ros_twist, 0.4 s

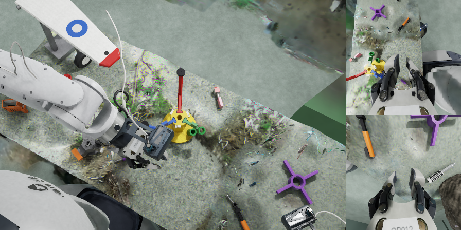R 311 -517 81, 23 18 -96, 79 -61 7, 34. L 296 -112 199, -1 -77 -64, -100 -1 2, 17. Camera 176 -213 956, 30 17 -94, 48 -88 0

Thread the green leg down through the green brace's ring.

right_twist: {linear: {x: 0.000, y: -0.194, z: -0.051}, angular: {x: -0.63, y: 0.58, z: 0.28}}
right_gripper: {position: 0.035}
left_twist: {linear: {x: 0.035, y: 0.206, z: -0.093}, angular: {x: -0.76, y: -0.10, z: 0.03}}
left_gripper: {position: 0.016}
